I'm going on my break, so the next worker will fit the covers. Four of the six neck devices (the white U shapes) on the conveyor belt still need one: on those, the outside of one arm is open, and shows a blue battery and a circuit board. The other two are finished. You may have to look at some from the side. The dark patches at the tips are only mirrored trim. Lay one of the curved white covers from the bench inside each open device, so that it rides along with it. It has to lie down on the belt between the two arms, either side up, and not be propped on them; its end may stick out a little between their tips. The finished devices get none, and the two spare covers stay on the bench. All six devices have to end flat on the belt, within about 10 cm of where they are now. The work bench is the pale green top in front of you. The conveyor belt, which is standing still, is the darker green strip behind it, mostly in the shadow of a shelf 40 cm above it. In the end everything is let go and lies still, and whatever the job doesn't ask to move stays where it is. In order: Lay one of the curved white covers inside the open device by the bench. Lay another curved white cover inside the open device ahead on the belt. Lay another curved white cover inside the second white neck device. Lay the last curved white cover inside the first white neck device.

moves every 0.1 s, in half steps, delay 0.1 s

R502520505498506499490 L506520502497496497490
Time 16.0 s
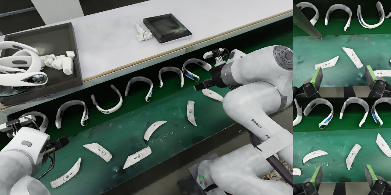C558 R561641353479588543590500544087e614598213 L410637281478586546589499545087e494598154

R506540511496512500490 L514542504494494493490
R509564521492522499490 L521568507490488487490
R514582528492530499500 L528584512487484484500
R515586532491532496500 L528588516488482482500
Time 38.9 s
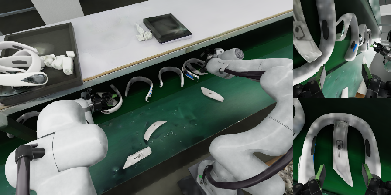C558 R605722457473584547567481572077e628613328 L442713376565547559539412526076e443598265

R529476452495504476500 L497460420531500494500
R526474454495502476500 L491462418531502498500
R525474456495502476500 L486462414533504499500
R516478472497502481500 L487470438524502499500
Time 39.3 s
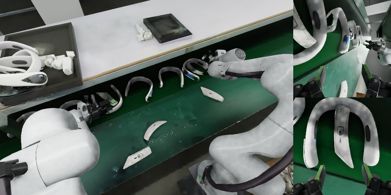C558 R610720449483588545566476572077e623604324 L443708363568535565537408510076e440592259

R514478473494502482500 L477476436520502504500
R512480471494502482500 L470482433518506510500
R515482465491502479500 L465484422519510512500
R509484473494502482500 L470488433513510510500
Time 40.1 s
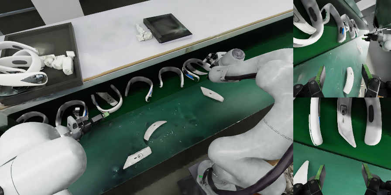C558 R616718437499592539563470571077e613593320 L435706343570530565547412490076e437587250

R506484470489500485500 L455500431503516519500
R505486467488500482500 L452506428503518523500
R505488463486502481500 L448508417502520527500
R500486474489502485500 L456504436500516520500
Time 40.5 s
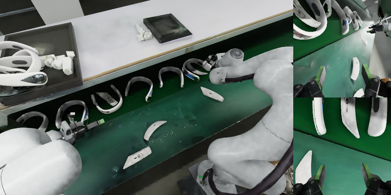C558 R618718431506594534562470572077e609590318 L429707333571536560555418483076e435586247

R498486473489500485500 L453504432501516522500
R502486470488500482500 L450506427501518524500
R504488465484500480500 L444510418501520529500
R501488477487500484500 L452508434500514522500
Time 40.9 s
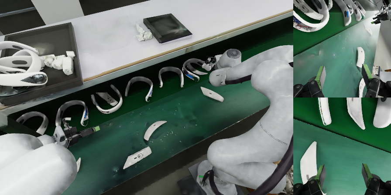C558 R619718425513595528561470573077e605587316 L424708323572542555562425476076e435584244

R499486476487500484500 L448508433501514524500
R500488474487500484500 L446512427500516526500
R501490468486500481500 L439514418500518530500
R499490478489498485500 L447510434498514525500
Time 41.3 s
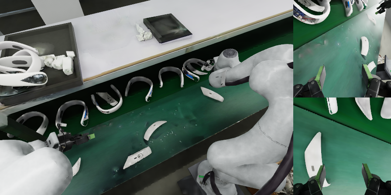C558 R620718419519596522560471574077e602585314 L418710313571548551568433469076e434583241

R497488477489498485500 L446510432500514526500
R500488474487500484500 L444512427499516528500
R502490468486500481500 L437514417500518530500
R500488478489500485500 L446510434498512525500
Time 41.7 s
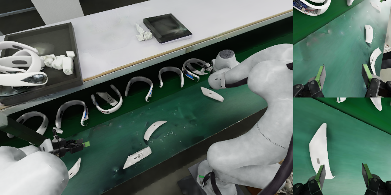C558 R621719413525596515559472576077e600584313 L412712304569555547572442462076e434582238

R497490481489498485500 L444508431500512526500
R499490482489498485500 L442510426499514528500
R500492478487498484500 L436510414499518532500
R498490488492498488500 L446506432498514525500
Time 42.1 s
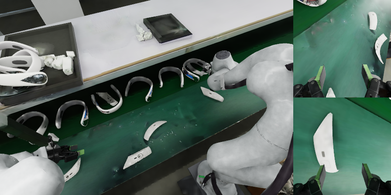C558 R622720407531595509558474577077e598583312 L405714294565562544576452456076e434580235

R498492490492498488500 L443506430500514526500
R498492488493498486500 L440510425499514528500
R500492485491498485500 L434514416499518532500
R497490492493498486500 L444510431498512525500
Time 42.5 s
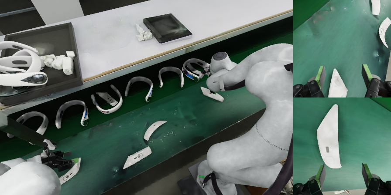C558 R622721403535594505558475577077e597583312 L399715285560569540577462449076e434579232

R497490497494498489500 L443510430500514526500
R496490498494498489500 L440514425499514528500
R498492499494496489500 L434520416500518530500
R497492503496496490500 L445514429498512525500
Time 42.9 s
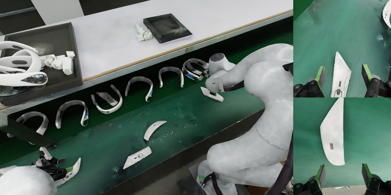C558 R623722400538593501558475578077e596583312 L393718275555575538577473443076e434579229

R497492503496496490500 L443514428498514525500
R497494503495498491500 L443514430498514525500
R497494503495498491500 L444512433498514525500
R496494505497496492500 L447512436499512523500
